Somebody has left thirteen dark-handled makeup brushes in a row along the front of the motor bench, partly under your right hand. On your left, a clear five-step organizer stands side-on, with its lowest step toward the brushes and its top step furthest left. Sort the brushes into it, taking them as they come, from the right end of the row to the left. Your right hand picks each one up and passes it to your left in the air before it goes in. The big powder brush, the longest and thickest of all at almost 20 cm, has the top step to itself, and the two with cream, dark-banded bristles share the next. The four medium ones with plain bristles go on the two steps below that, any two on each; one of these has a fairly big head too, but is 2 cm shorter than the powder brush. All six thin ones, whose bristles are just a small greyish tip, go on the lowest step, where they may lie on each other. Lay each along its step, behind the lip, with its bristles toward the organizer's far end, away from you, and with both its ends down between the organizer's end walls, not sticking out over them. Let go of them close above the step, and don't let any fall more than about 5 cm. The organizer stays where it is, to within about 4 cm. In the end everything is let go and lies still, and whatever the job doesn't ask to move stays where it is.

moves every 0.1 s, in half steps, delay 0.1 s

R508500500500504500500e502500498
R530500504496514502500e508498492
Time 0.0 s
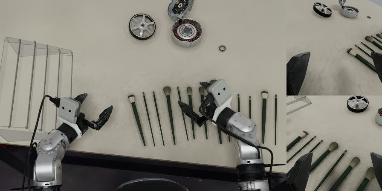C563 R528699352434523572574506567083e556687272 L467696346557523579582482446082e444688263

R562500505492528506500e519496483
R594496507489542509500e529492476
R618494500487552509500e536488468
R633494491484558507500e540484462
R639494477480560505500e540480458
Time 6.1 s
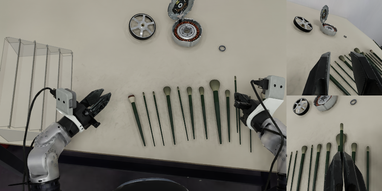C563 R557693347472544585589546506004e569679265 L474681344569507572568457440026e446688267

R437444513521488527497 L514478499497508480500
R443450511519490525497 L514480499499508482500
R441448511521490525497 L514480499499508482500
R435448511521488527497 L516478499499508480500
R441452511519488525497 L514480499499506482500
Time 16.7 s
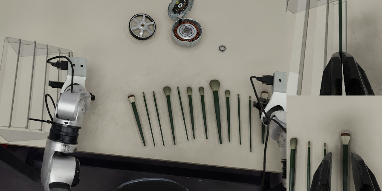C563 R580704346512568573598501482027e572672270 L444700361469569565593536506003e452670292

R516494499 L492490504
R512496499 L494494502
R508496498 L496498500
hold
hold
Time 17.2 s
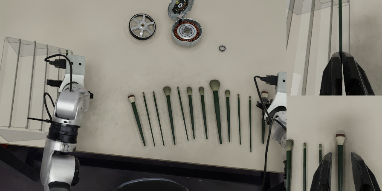C563 R583703345514567573598501480027e573672270 L443699362467568565593537508003e451669292

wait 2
R500510500 L496508500
R500520500 L494518500
R500538500500502498500 L488540497504502500497
R496554498 L482562493502504500497
R496550498 L484558495
R498540500 L490546499
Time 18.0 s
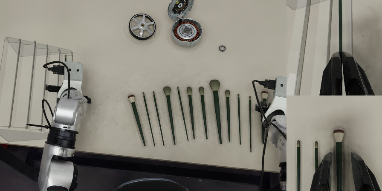C563 R583709345516567573598500478027e572674269 L440705361468568567593536508003e450672289

R496528502 L492534498
R496522500 L494528498
R494514500498500500473 L498518496500502500514
R494508500498500502473 L498514496500500500508
R494508500498498502487 L502510496
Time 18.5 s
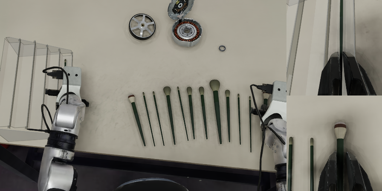C563 R584714345517566573598500478012e570676269 L439710362468567568593536508008e449673288

R492506500498498502491 L502506498
R494506500498498500491 L502508496
R494506500498498500491 L502508496
R492494500 L504494496
R494484498 L508480496
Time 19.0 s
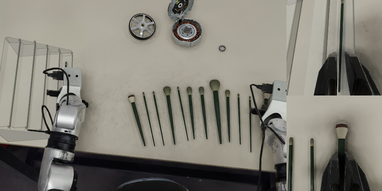C563 R584714345517566573598500478010e571676269 L439710361468566568593536508011e449674288

R482462499502496506491 L518460495500504494515
R474442505507496512491 L526444495503506486515
R453438509515490521491 L536444492507512474509
R435444511518486529491 L543452488510516464500
R451460509517490521491 L530470492509512472500
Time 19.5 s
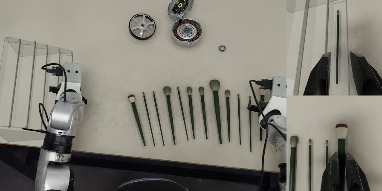C563 R578706345509566575598507482010e571675268 L443702360477567571596529504025e448673287

R447462509517490523491 L533474490510512470500
R439458509519488527491 L537474488510514466500
R452462507515490523491 L528478492508512472500
R450460507517490523491 L528474492510514470500
R439456509519488527491 L535472488510516466500
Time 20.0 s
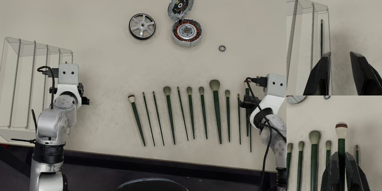C563 R566700347492557581596525491010e570677267 L450696358497564576600508497025e445676284

R450462507517490523491 L527476489508512472500
R450458507517490523491 L531472490510514470500
R439454509519488527492 L533472486510516464500
R450462507517490523491 L527476489509512472500
R447456509519488525492 L529472490510512470500
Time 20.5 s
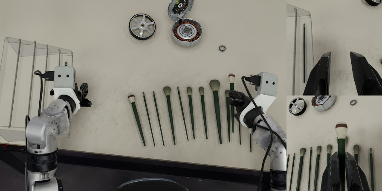C563 R554694349476547585591542502010e568680267 L456692356518558580598487487025e443677281

R439450511521486527492 L535468488512516465500
R450458507517490523492 L529476490508512470500
R450456507517490523492 L531472490510514470500
R438452507519486527492 L535468486512516465500
R450458505517488523492 L529474488510512470500
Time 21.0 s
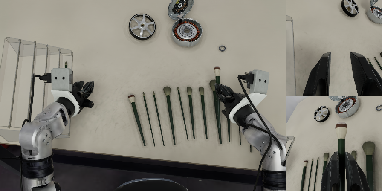C563 R544687350463532587582555514010e565682269 L462687354536547581592469477025e442679278

R446458505517488525492 L529470488510512468500
R434454504519486527492 L535466486512516465500
R444462503515488523492 L527474487509514472500
R446460503517488523492 L529472488510514470500
R436454505519484527492 L535468484510516464500
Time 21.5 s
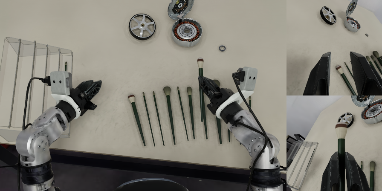C563 R532680352453516587570567526010e560685271 L468682352552532580581453466025e443681276

R446462503515488523492 L527474487508512470500
R448464505515488521492 L527472487510514468500
R438460505517486525492 L531468486510516464500
R448468503515488521492 L525476487508512470500
R448466503515488521492 L525474485508514470500
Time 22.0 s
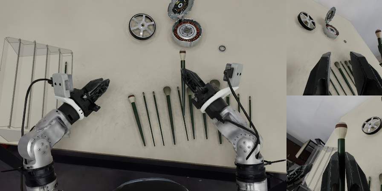C563 R520672353443496582554574540010e554688274 L474676350564513575565439455025e445683275

R438460505519486525492 L531470484510516464500
R446466503515488521492 L525476485508512470500
R446466503515490521492 L525474485508512468500
R442462501515488523492 L525470483510514468500
R446464501515488521492 L525474485508514470500
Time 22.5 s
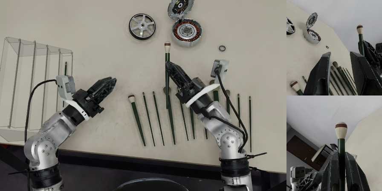C563 R510666355440479577538577551009e547689277 L480671347572495570548431446025e448685274

R454472500513490517492 L519478487507512474500
R456474500511490515492 L519482489505512476500
R458474498511490515492 L519482489505510478500
R464476498509492513492 L517486489505510480500
R468478496509492511492 L515486489505508484500
